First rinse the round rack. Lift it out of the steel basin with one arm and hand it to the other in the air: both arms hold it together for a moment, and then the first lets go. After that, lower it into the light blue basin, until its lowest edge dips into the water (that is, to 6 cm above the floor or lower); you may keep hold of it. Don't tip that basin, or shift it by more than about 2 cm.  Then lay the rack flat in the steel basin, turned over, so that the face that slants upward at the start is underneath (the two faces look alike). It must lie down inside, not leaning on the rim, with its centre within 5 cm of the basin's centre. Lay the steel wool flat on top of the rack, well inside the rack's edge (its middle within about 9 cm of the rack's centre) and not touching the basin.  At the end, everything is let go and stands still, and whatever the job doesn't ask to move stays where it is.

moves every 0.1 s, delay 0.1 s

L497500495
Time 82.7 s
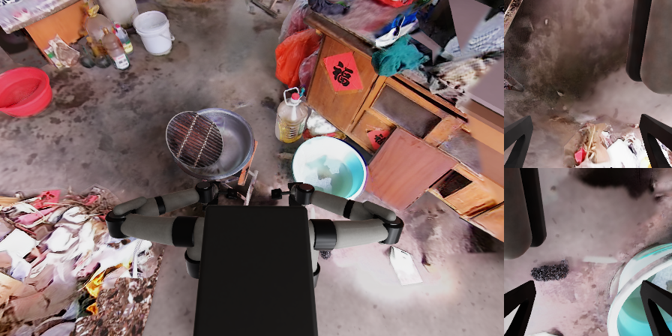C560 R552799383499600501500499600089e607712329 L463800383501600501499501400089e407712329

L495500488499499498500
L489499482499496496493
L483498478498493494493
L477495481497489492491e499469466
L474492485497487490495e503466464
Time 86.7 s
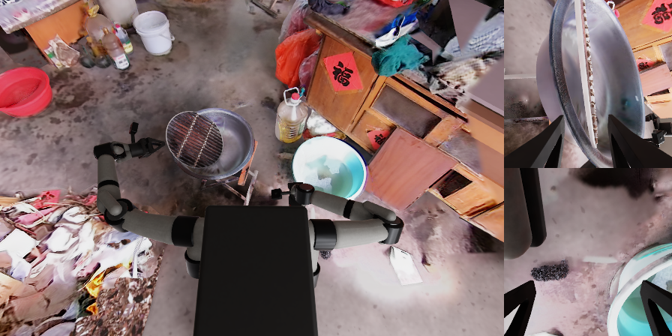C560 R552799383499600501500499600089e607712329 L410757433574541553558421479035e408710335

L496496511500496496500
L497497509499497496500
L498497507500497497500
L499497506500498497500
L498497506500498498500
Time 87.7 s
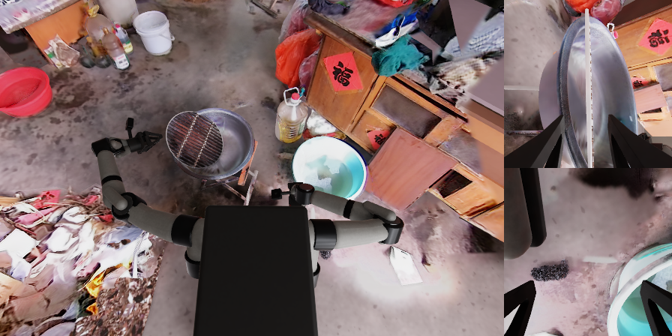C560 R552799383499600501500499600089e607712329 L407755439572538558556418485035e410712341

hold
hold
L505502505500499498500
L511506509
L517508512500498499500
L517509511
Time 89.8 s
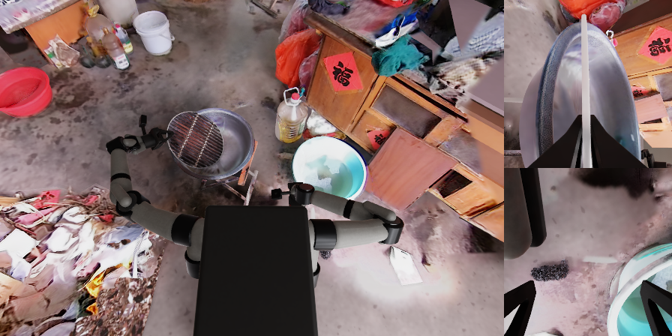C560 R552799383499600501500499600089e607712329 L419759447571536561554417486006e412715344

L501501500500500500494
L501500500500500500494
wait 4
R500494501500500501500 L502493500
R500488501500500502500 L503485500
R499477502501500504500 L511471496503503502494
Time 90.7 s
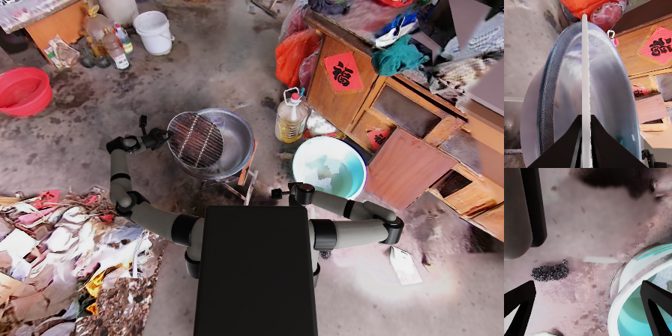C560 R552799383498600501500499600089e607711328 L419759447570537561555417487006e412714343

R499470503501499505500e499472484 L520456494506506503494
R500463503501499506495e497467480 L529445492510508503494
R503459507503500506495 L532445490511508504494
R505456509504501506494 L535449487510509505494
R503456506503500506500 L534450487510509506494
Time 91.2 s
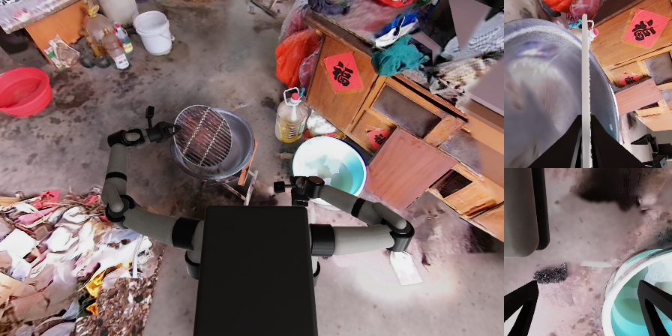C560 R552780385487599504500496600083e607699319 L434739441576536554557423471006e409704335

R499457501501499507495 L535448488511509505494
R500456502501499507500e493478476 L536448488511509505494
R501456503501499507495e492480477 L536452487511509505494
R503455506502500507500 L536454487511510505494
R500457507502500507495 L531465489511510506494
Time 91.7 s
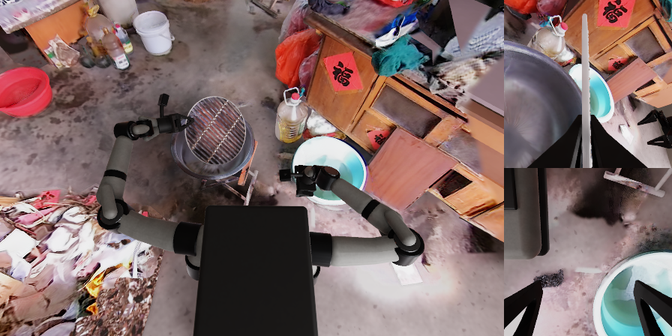C560 R550760387473596505498494600076e605690308 L452717434581535547557435449006e410696329

R500460507501500506500 L527475490512511507494
R501474504500500504500 L519484493509508504494
R499474507501500504495 L518487494509509504494
R497470509501500506495 L520488493512511505494
R498473510502499505500 L519489493510509504494
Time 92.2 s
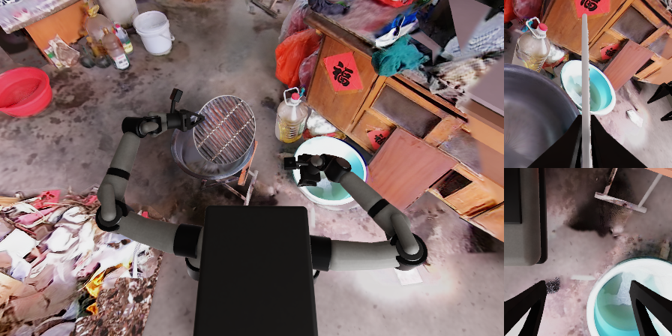C560 R550746390465593507499492600069e604687305 L462712431584537540554449434006e410694327

R494475509501498505495 L519489492510509504494
R492472511499498506495 L519489493512510506494
R494474512501499505500 L517489494509509504494
R493474512501499505495 L519489493509510504494
R491472512500498507495 L522489493512512506494
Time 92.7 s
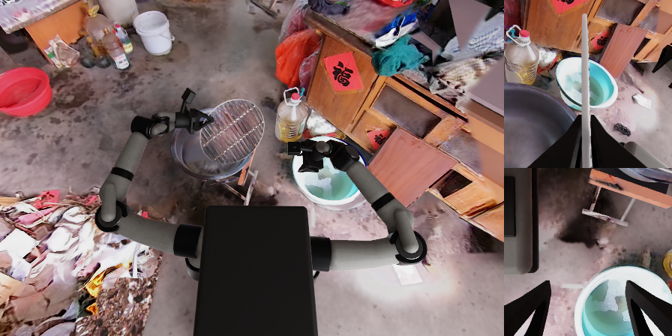C560 R547732396456589509500490599061e603686308 L470709428586539533546465418006e410693327

R493475512501499505500 L521490492510510504494
R493476510501499505495 L521489492510510504494
R491472512500498506495 L521490492511511506494
R494474512501499505500 L519490493509510504494
R493475511500498505495e494496510 L522489492510511504494
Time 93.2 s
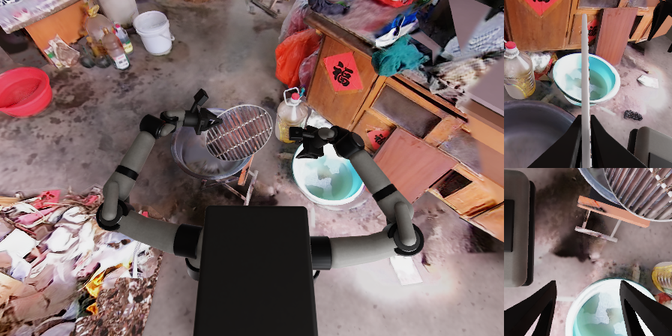C560 R545718404447584512500486599053e603686314 L481707424588542523533482407006e411693329

R491472512500498506495e494496513 L522490492512512506494
R493475511501499505500 L520490493509510505494
R491475509501498505495 L521489492509510504494
R493476510500498506495 L520491492510510505494
R494476511500499505500 L520491492510510505494
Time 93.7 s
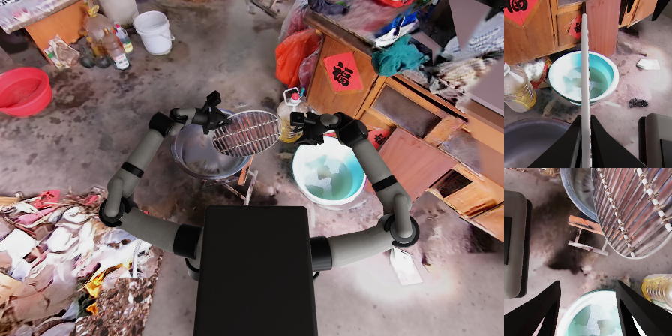C560 R542706410440579513500484599044e601685319 L489705421587547516519499402006e412693331

R493482507500499504500 L518491493509509504494
R494486505499499503500 L516491494508508504494
R496486504500499503500 L514492494507507503494
R497488504 L513492495506506502494
R496491502500499502500 L509493496505505502494
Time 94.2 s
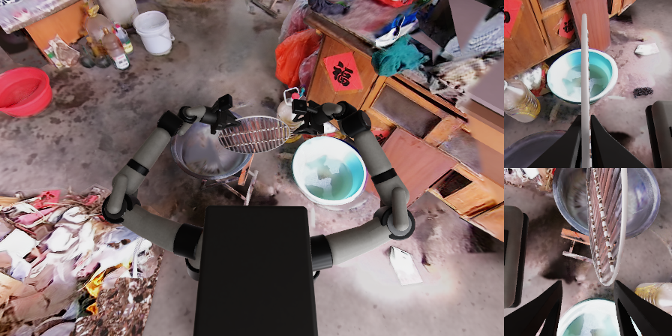C560 R540700414436576513501483599044e599685324 L495704419586550512508510401006e413693334

R496492502500499502495 L507494497504504502494
R498493501500499502495 L506494497504504502494
R498493501 L506494497504503501494
R498494501 L506494497503503501494
R497494501 L506494498503503501494
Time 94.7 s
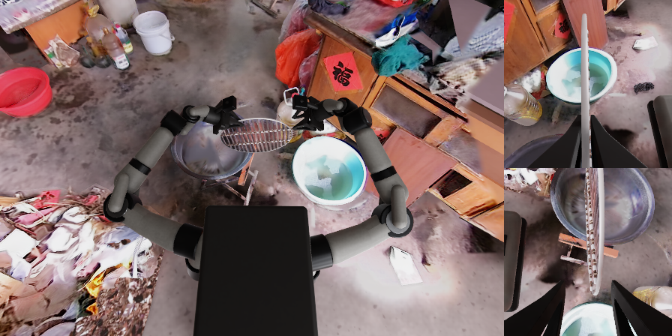C560 R539697415434574513501483599039e599685325 L498704417585552510503514401006e414693335

R498494500499499501500 L505494499503503501494
R499495500 L503494500503502500494
R500497499 L501494500
R499498499 L500494501
R499498498 L500495501
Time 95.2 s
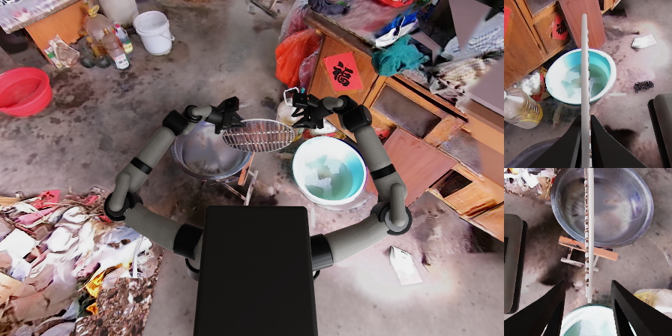C560 R539696416433573513500483599039e598685327 L499703417585552509500515401006e414693335

R499498498 L500495501
R500498498 L500495501
R500498498 L499495501
R500498498 L500497500
R500498498
R500498498
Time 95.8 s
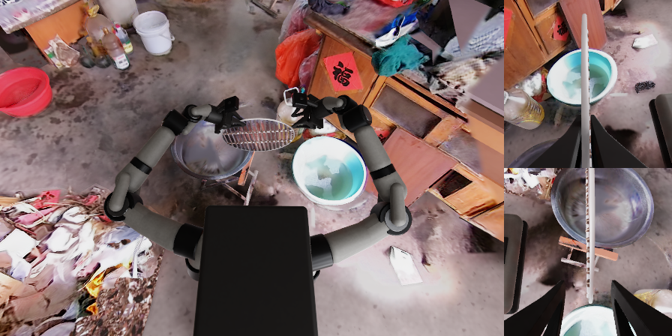C560 R539696416433573512500483599039e598685327 L499702417585552509500517401006e414693335

hold
hold
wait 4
R491510503
R485517504
R482520506
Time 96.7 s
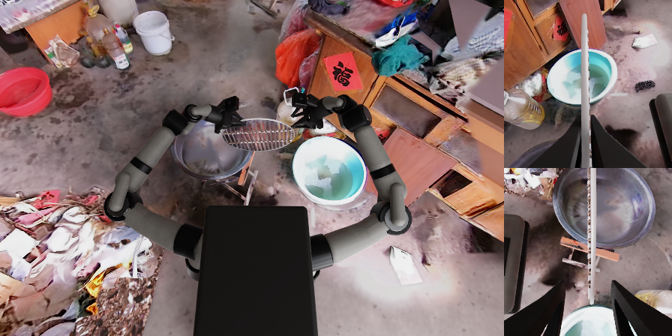C560 R537696415433573512500483599039e598685327 L499702417585552509500517401006e414693335

R488517505
R491514504
R491512504
R489514504
R491514504
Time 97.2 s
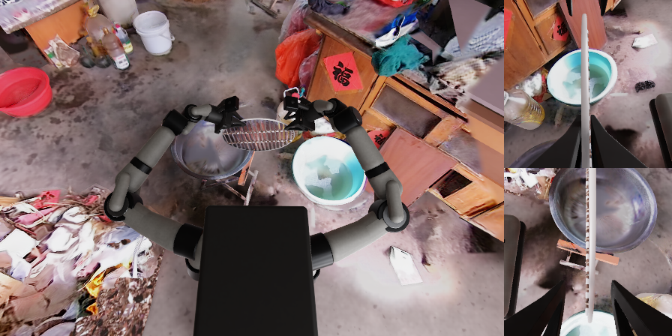C560 R532701417433574512500483599039e598686329 L500702417585552509500517401006e414693335

R492511503
R494510503
R494509503
R494509503
R494510502
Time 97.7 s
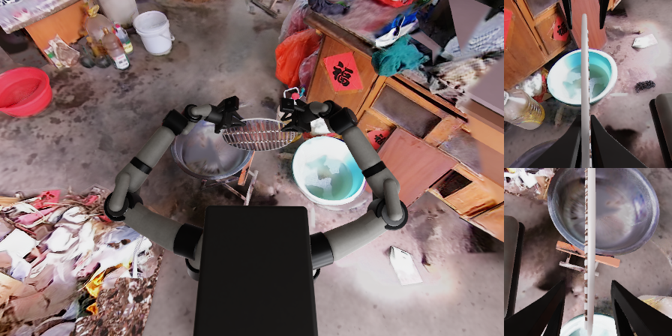C560 R530704418433573512500483599039e598686330 L499702417585552509500517401006e414693335

R494509502
R496508502500501501462
R497506502500501501462
R498505502500501500477
R499505502500501500494
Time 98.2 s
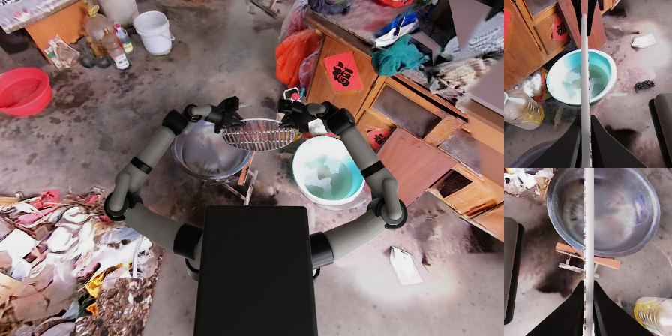C560 R529705418433573512500483599007e597687331 L500702417585552509500517401006e414693335

R499505501500501500494
R498505501500500500494
R499505502
R498505501
R498505501
R498505501
R498505501
R498505501
R498505501
R498505501
R499504501
R499503501
R500503500
R499503500
R499503500
R500503500
R499503500
R499503500
R500503500
R499503500
R500503500
R500503500 L500499499500500500530
R499503500 L500500499500500500530
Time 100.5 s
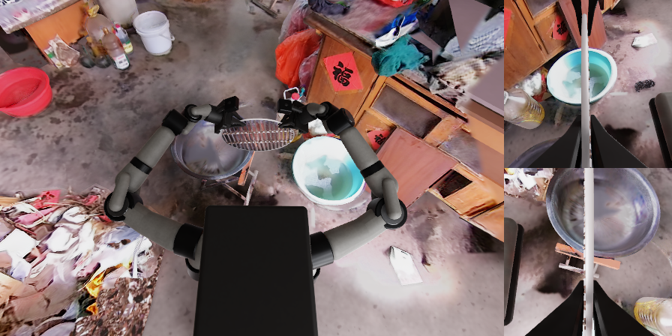C560 R528706418433573512500484599007e597687331 L499702417585553509500517401012e414693335

L500500500500500500524
R500495501 L499504501499500501505
R501492501 L499505500
R501492501 L499504501
R501492501 L499505502
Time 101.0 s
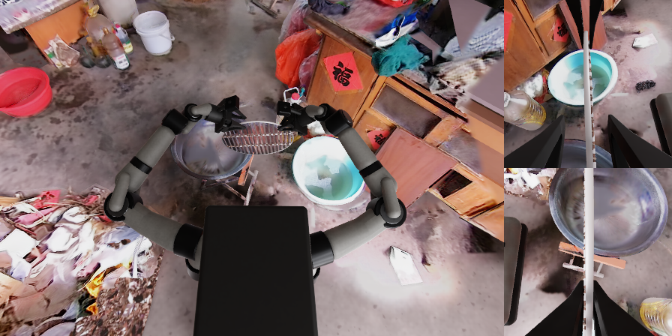C560 R528709418433573510500486599007e598688331 L500701416585552509499518402035e414693335

R506496501502501499494 L496503501
R511501501502502498494 L492501501
R524506502503503495494 L484497500499499500515
R534511502503504492494 L477494500499499500515
R527509501501504494494 L482496501499499500508
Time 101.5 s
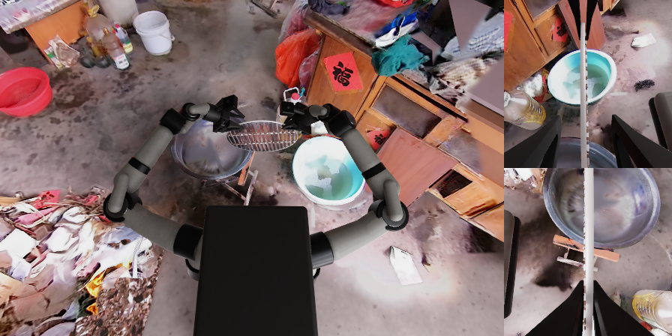C560 R536709419438577517503480598007e599687329 L496698416585552509499518402049e414692334

R526509499500503494494 L481499500499499502512
R529509498501502492494 L477501497498499503512
R537512498501503491494 L470498498499498503507
R539513498501504491494 L466502497499498505508
R537514497501503491494 L464507495498499507507
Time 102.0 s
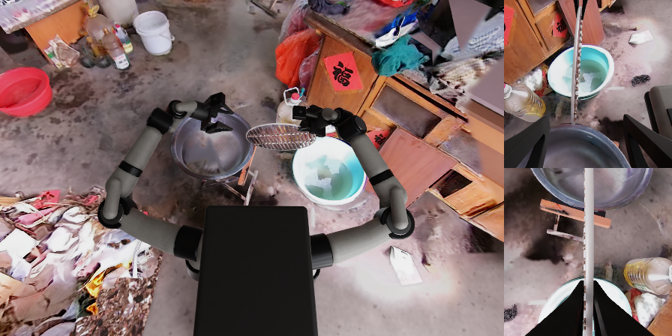C560 R551714421450583525507475597007e601686323 L486696414583555508499517401063e412690328

R537515497500503491494 L462509495498498507500
R523510497499502495494 L475507498499498504500
R523510497499502495494 L473509497499498505505
R530514497500502493494 L467512494498499507505
R539516498500504491494 L458513493498498508500
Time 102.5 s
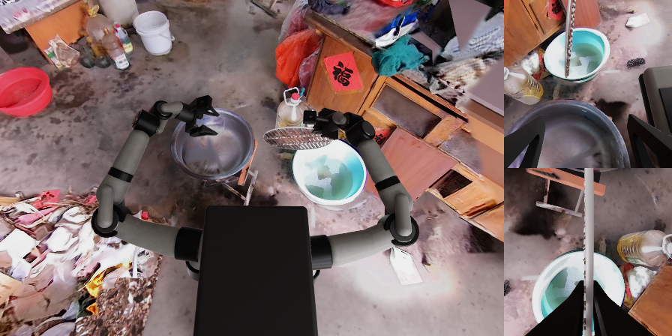C560 R565717421463588530507470595007e602686318 L473697411577563508497516401071e411689322

R526512497499503495494 L472510497498498505500
R521513498500502495494 L473512497498498506506
R526517499500503494494 L467515494497499507506
R534520501502505492494 L458515492497498508500
R522514500501503496494 L471511496498497505500
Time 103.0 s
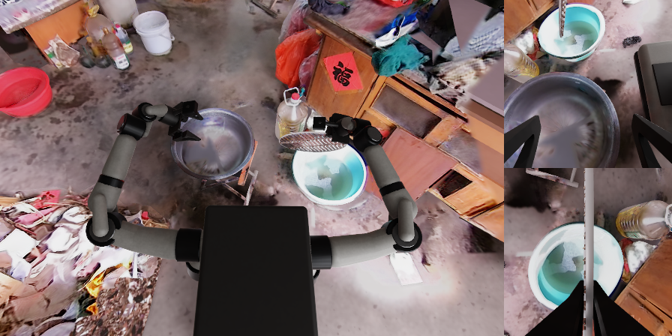C560 R578724421475591534509468594007e603687315 L458700408570571509497515401076e410687316

R517519499500502496494 L473511496498498506505
R518524501501502495494 L467514494497499507505
R524529501502503494494 L458515492497498508500
R517521499500502497494 L471512495497497505500
R513523499500502497494 L473512495497498505505
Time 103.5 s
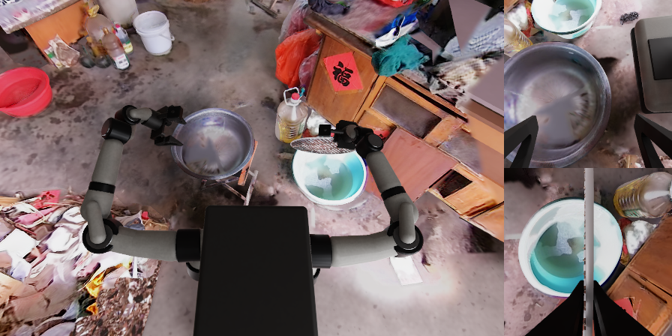C560 R586734421483592536510466593007e604688313 L445702405563577509497514401080e409687312

R514527501501502496494 L467513493497499507505
R518534500501502495494 L458515492497498508500
R513527497499502497494 L472511494497498505500
R512524498500502497494 L473511494497498506505
R514525501502502495494 L468514492500497507505
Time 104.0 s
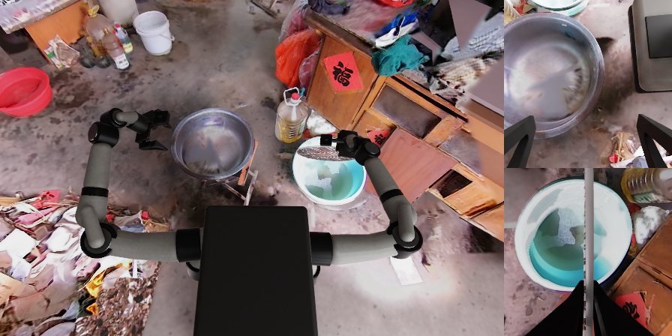C560 R592747422489592537511464593007e605690313 L432706402555583509496513401086e409686309

R512520500501502497494 L473512493499497505500
R506513496 L486507496499497502500
R503504498 L496507498
R503498500 L497506499
R502498500 L497507499
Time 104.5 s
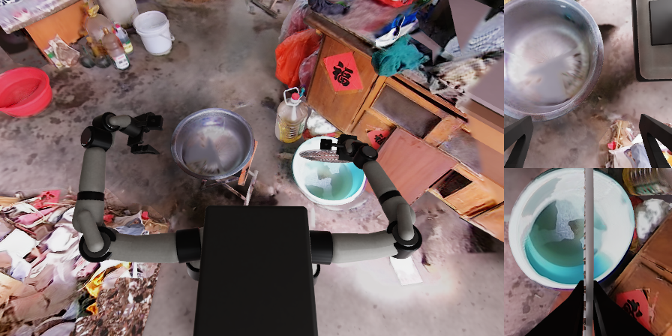C560 R595753422493592537511464593007e605692314 L426708401552585511499513401088e409686306

R503498500 L497507499
R502498500 L497507499
R502498500 L497507499
R502498500 L497507499
R502498500 L498505500
R502498500 L499503500
R502498500
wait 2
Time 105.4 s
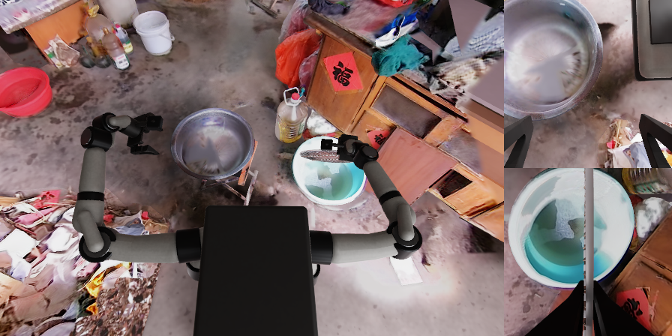C560 R595752421493592538511463592007e605692314 L425708401551585511499513401088e409686306

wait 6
R502504501501500499494
R504508501
R509520500500501497494
R514531499500502495494
R515541498499502495494
R514544498499502496494
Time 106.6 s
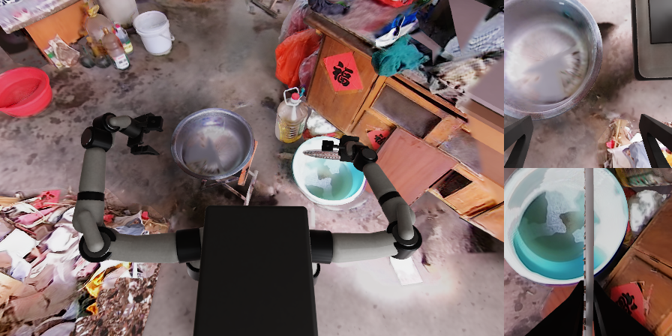C560 R599757423498591542511458590007e606693314 L425709401551585510499513401088e409686306

R511536499499501496494
R509537500499501497494
R508538502499501497494
R506538501
R503541499
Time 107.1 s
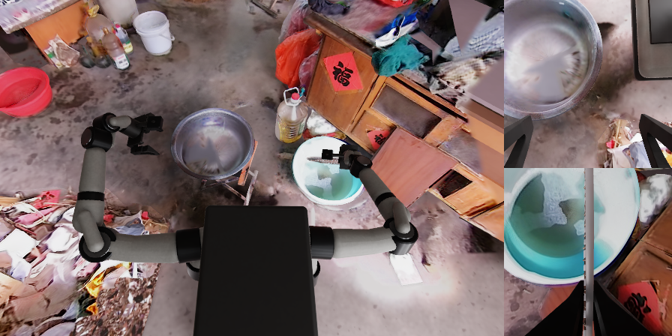C560 R604774424504590543510457590007e607698319 L425709401551585510499513401088e409686306

R502543500499500499494
R500541500
R499542500
R500542500
R500539500
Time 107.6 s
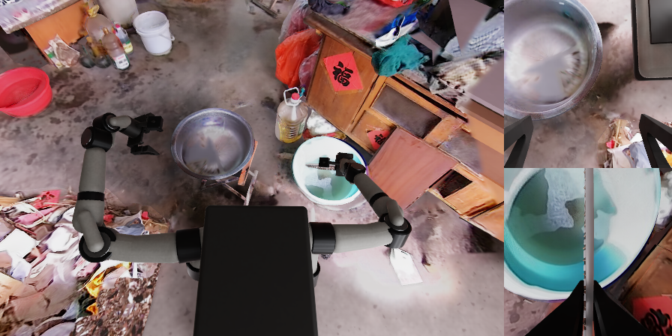C560 R605792425505590543511457590007e607705325 L425709401551585510499513401088e409686306

R498527499
R498522499
R499519502
R499521501
R498519499
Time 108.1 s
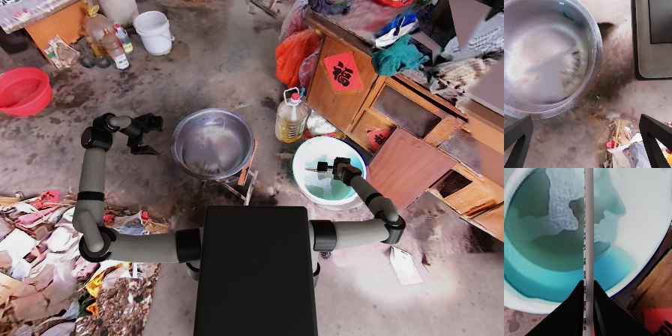C560 R606801426505590542511457590007e607710329 L425709401551585510499513401088e409686306

R498515500
R499512501
R499510501
R498510500
R498510500
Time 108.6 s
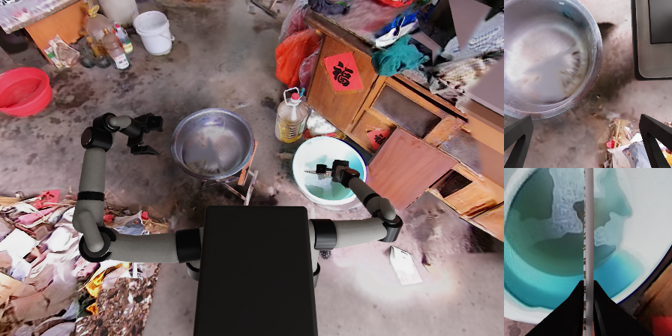C560 R606806426505591542511458590007e607713331 L425709401551585510499513401088e409686306

R498510500
R498509500
R499507500
R499505500
R498504500
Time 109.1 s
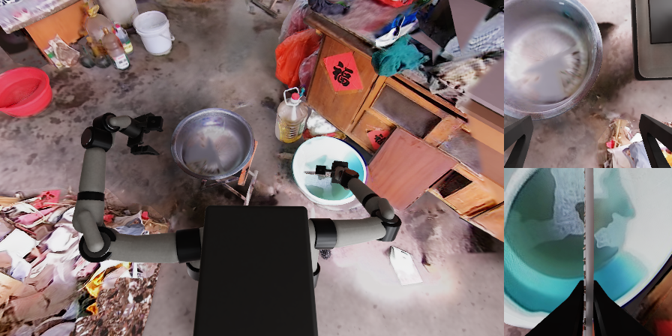C560 R606808426505591542511458590007e607714331 L425709401551585510499513401088e409686306

R498504499
R498504499
R499504499
R498504499
R498504499
R499504499
R499504499
R498504499
R499504499
R498504499
R498498498
R498492498
R499476496
R499464493
R500453490
R502447490
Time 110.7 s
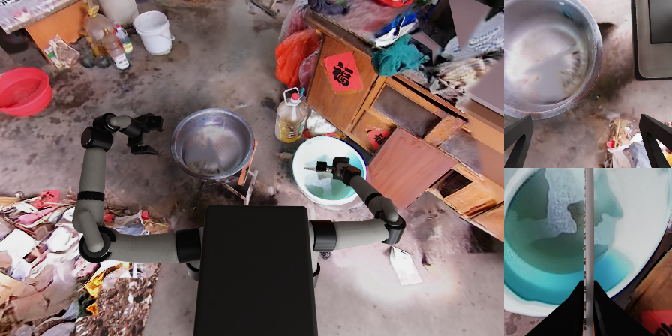C560 R605794426504590544510456589007e607707326 L425709401551585510499513401088e409686306

R499446489
R495448489499499500494
R484452490502495501494
R477455491504491502494
R466459491506487502494
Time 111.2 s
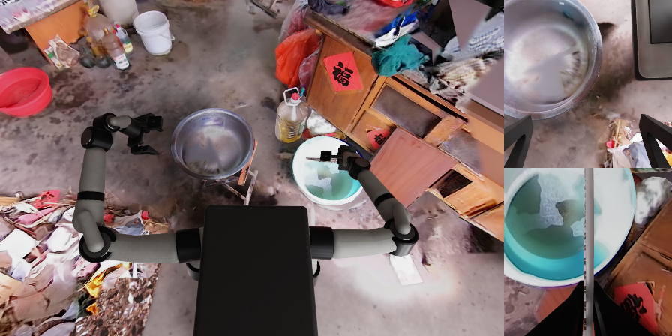C560 R601769424502588548507452588007e607696316 L425709401551585510499513401088e409686306

R461461491507486502494
R458462492509485503494
R458462494510485503494
R459461495511485502494
R458460495511485502494
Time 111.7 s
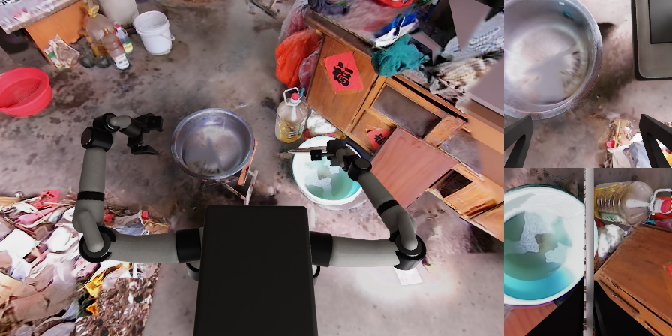C560 R581748421485579559488439578007e605690306 L425709401551585510499513401088e409686306

R456458496511485503494
R457459496511485503494
R460470497509488502494
R464480498506492502494
R465486499504493501494
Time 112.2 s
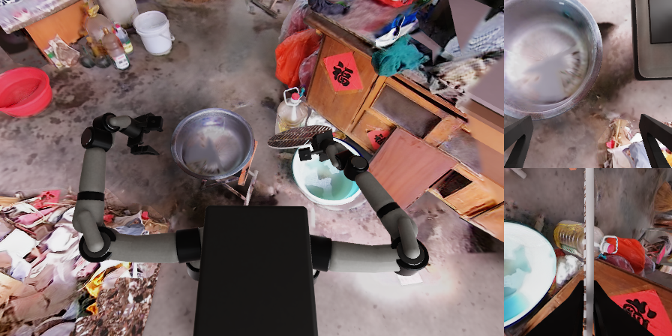C560 R561730420467567567474426562007e604687303 L425709401551585510499513401088e409686306

R461490501504494501494
R459493501503496501494
R458497501502496501494
R472498501501497500494
R472499501501497500494
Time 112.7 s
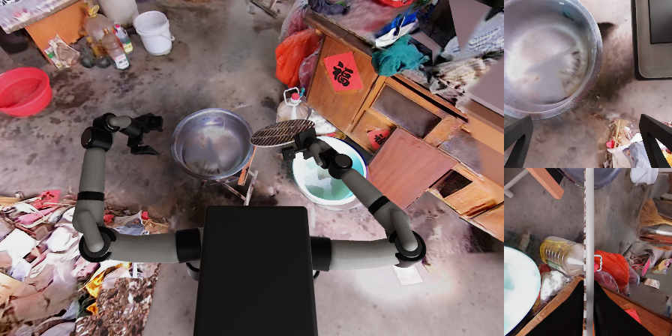C560 R544726420461563568471422556007e604688308 L425709401551585510499513401088e409686306

R468500502
R457500501501497500494
R466500499501496500494
R469499500502497501494
R468499503
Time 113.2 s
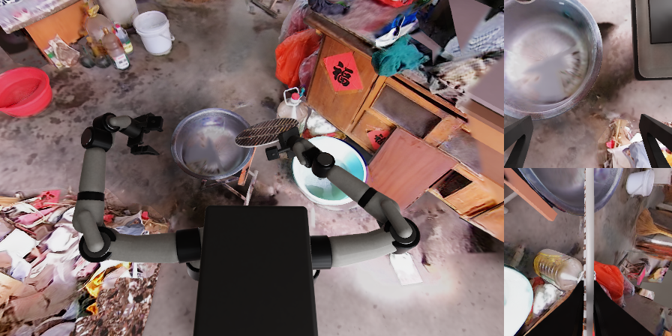C560 R530725421460561568471421554007e602688318 L425709401551585510499513401088e409686306

R458499501502497500494
R466499498501495500494e489495518
R469498500501497500494e487494517
R469499504501499500494
R460500503502498500494
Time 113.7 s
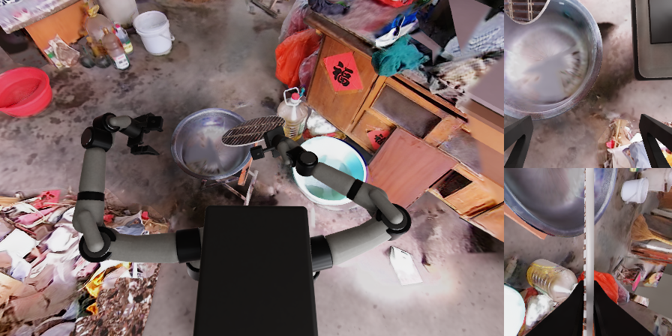C560 R515725422458560568470420552007e598688326 L425709401551585510499513401088e409686306

R470501500501497500494
R472502502
R470503505502499500494
R460505503502498500494
R471504500
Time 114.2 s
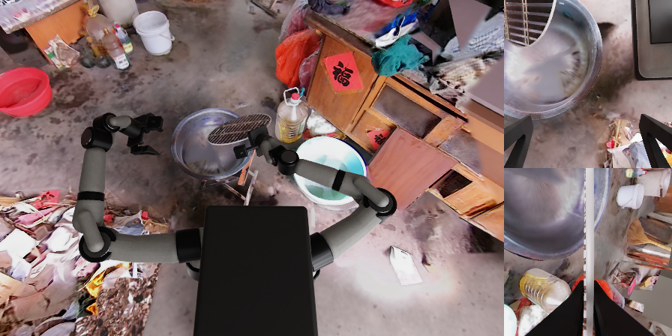C560 R500725423456559568469419550007e592689338 L425709401551585510499512401088e409686306

R476510502
R474514505
R465520503500499500494
R473516498
R479520501
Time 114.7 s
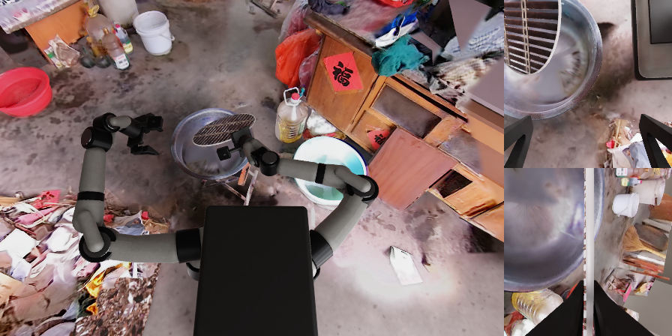C560 R484730422454558567468419549007e582692350 L425709401551585510499512401088e409686306

R479524505
R471526504
R471533501
R479533504
R486530505
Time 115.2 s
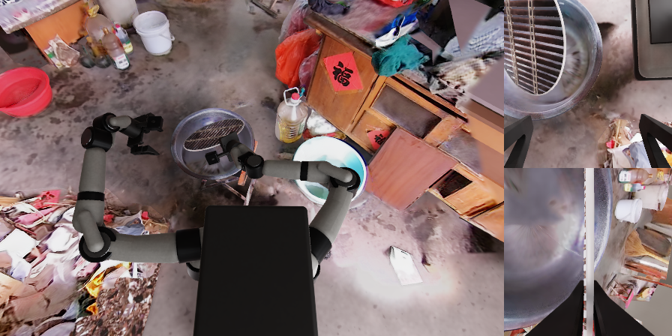C560 R474741425455558568468418548007e574697358 L425709401551585510499512401088e409686306

R491519502
R494516502
R496515504
R497518505
R497518502
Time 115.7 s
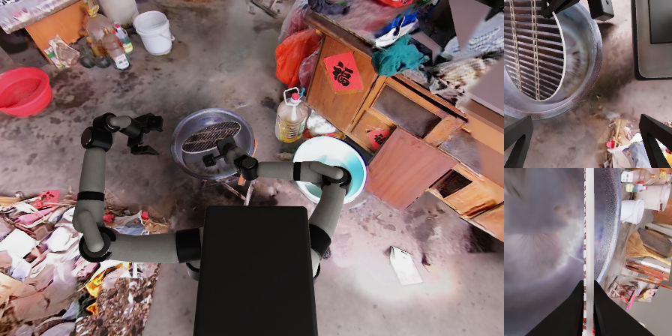C560 R471748427455558568469418549007e570702362 L425709401551585510499512401088e409686306

R496514501
R496510501
R497509501
R498509501
R498510501
